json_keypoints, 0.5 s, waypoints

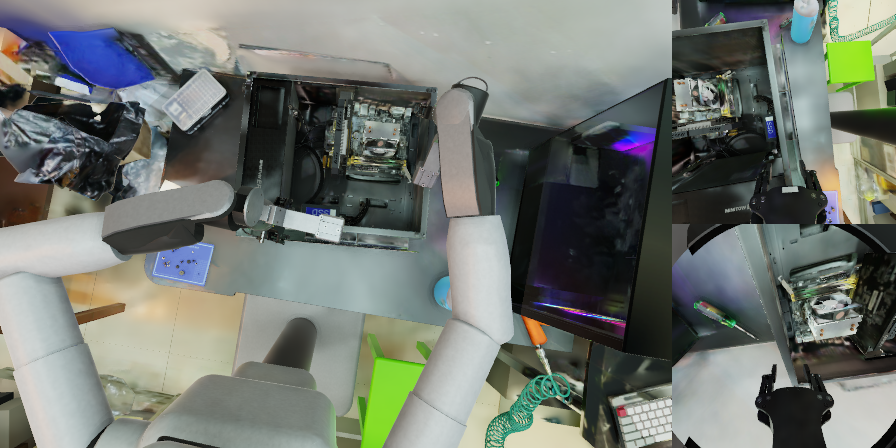R 663 -250 186, 34 -1 -94, 15 99 4, 49. L 375 28 206, 0 -19 -98, -100 5 -1, 53. Camera 338 -84 1028, 6 1 -100, 16 -99 0
{"right": {"points": [622.1, -248.5, 298.8, 658.1, -284.2, 184.7, 668.4, -215.6, 187.6]}, "left": {"points": [374.4, 50.7, 324.2, 338.5, 30.2, 205.8, 411.1, 26.5, 206.8]}}

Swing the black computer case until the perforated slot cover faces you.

{"right": {"points": [621.9, -247.2, 294.9, 657.8, -281.9, 180.5, 668.0, -214.0, 183.8]}, "left": {"points": [365.1, 47.3, 324.2, 320.2, 27.1, 205.8, 410.3, 22.4, 206.8]}}
